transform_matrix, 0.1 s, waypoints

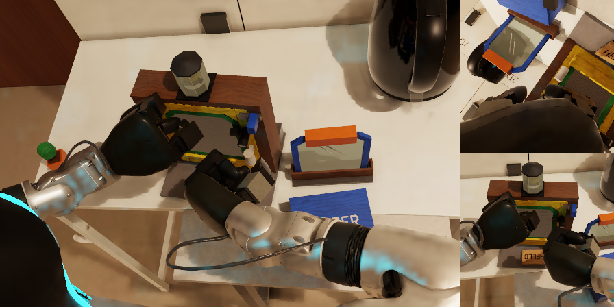R 292 -53 142, 87 -27 -42, -2 82 -57, 26, tips -30 66 127, -26 99 122, -56 44 54. L 349 68 153, 86 -11 -50, 2 -97 25, 0, tips 5 84 126, 0 88 129, 43 41 59. Camera 22 -196 708, 44 27 -86, 21 -96 -20
right matrix: -0.494 -0.023 0.869 0.292 -0.506 0.820 -0.266 -0.053 -0.707 -0.572 -0.417 0.142; gripper: 0.026; thumb: -0.030 0.066 0.127; index: -0.026 0.099 0.122; middle: -0.056 0.044 0.054
left matrix: 0.512 0.023 0.859 0.349 0.227 -0.968 -0.109 0.068 0.829 0.251 -0.500 0.153; gripper: 0.000; thumb: 0.005 0.084 0.126; index: 0.000 0.088 0.129; middle: 0.043 0.041 0.059

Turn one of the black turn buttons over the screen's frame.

right matrix: -0.498 -0.023 0.867 0.285 -0.512 0.814 -0.273 -0.054 -0.700 -0.580 -0.418 0.138; gripper: 0.034
left matrix: 0.506 0.024 0.862 0.348 0.231 -0.967 -0.109 0.068 0.831 0.254 -0.494 0.153; thumb: 0.005 0.085 0.126
